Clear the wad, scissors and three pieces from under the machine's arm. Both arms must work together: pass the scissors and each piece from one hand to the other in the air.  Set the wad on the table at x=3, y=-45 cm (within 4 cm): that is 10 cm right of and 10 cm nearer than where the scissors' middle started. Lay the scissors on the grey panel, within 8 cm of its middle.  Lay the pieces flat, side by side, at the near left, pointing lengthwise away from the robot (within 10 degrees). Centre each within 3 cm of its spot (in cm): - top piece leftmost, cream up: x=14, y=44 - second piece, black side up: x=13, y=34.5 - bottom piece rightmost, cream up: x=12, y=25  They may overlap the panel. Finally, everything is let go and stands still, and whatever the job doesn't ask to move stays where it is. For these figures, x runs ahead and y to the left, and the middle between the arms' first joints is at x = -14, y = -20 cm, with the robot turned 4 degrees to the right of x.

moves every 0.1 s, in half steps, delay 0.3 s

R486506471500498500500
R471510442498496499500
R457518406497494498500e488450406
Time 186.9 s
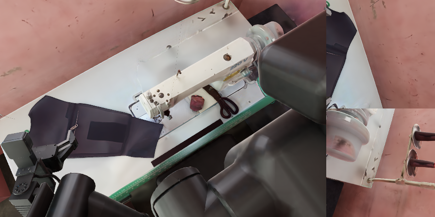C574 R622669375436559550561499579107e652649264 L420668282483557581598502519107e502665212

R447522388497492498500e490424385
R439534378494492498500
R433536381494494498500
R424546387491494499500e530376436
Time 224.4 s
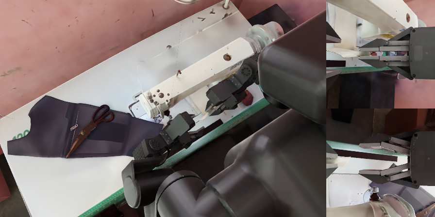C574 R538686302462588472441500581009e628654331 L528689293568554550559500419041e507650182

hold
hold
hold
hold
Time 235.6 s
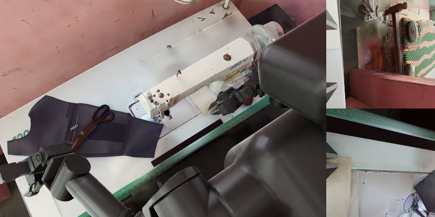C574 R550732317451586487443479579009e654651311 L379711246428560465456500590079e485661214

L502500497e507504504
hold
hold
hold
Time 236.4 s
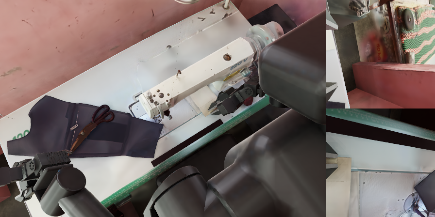C574 R550732316451586487443479579009e654650311 L381702245425561475468500595079e487657202

R475384476487500491492 L640484521496564502487e580432390
R468372472483500489492 L639484518496564502491e573422402
R453368466484500494492 L638484520497564501487
R443374462486500496492 L638484517496564502491
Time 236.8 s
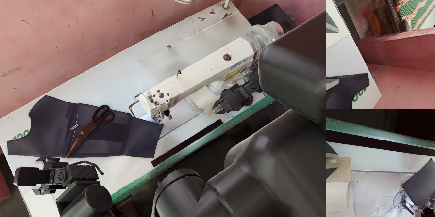C574 R551716312456588482442487580009e655649313 L401697253419558507507497600069e498649183

R444404461494498498492e392534543 L638484520496566502487
R442428464e396526537 L641486522496566502491e530404448
R467466473 L636490523497568501490e517414461
R484488492 L630490521498568499494
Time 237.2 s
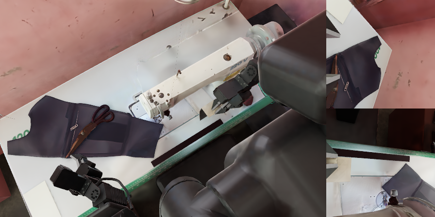C574 R544693306463589473443501582009e641655320 L428692260429555544552498586055e509632167

R496498502 L619494519497568501493
L614496520497570501500
Re503506485 L605498519497570501500
Re502508482 L598500519497570501500e446474502
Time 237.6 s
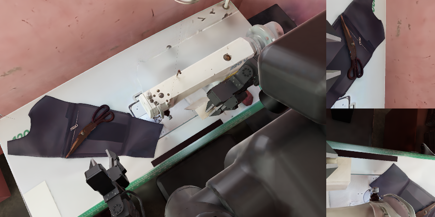C574 R539686302462588473442500581009e630657324 L454688267458553573586500550045e510616159

R499502497 L592502518497570501500e441490509
L585500520499570502500
L590500526499572502500
L596500533499572502500
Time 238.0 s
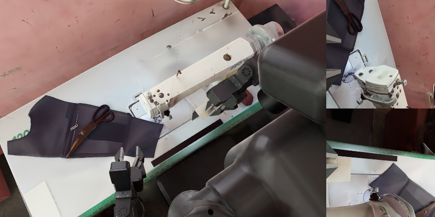C574 R538686302462588473441500581009e630658322 L479687272504554584600500496041e496608159

L609502541502570501500e395532557
L618506550502566501500e386542581
Re504504486 L620504561502556501500
Re504506486 L613502565502546501500
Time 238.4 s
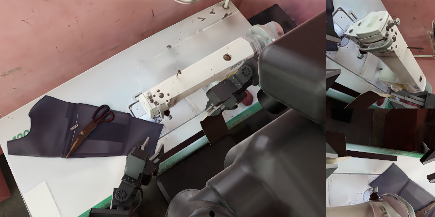C574 R538686302462588473442500581009e630658322 L496687277539554574588500453041e480609165

L568498545503528502500
L557496545503522502500
L564498548504520501500
L542492538506512499500
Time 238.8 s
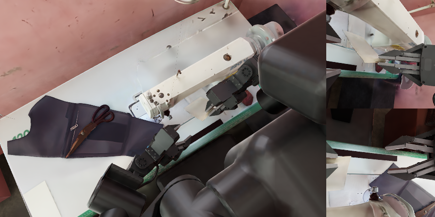C574 R538686302462588473442500581009e630659321 L518689286562555556567499426041e463619181

L516492520
L499498504
hold
hold
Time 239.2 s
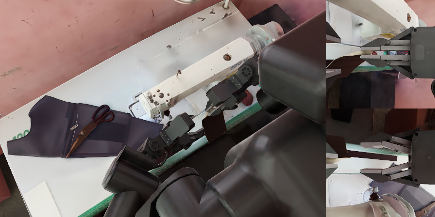C574 R538686302462588473442500581009e630659321 L527688293568554550559501419041e465631187

hold
hold
hold
hold
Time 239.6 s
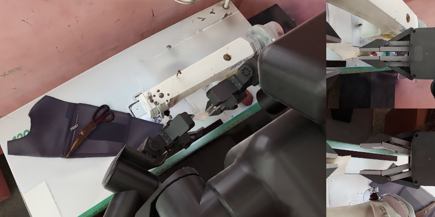C574 R538686302462588473442500581009e630659320 L527689293568554550559501419041e465632187

hold
hold
hold
hold
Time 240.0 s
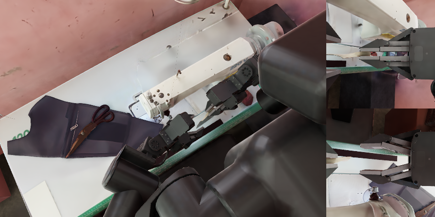C574 R538686302462588473442500581009e630659320 L527689293568554550559501419041e465632187

hold
hold
hold
hold
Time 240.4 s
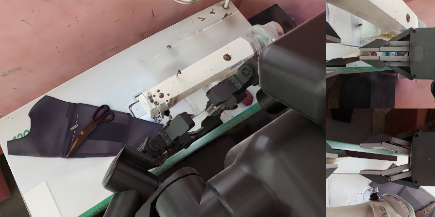C574 R538686302462588473442500581009e630659320 L527689293568554550559501419041e465632187

hold
hold
hold
hold
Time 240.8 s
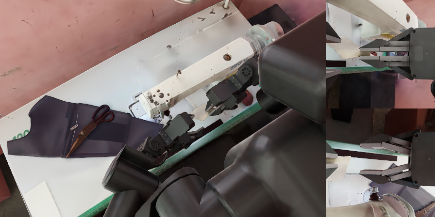C574 R538686302462588473442500581009e630659320 L527689293568554550559501419041e465632187

hold
hold
hold
hold
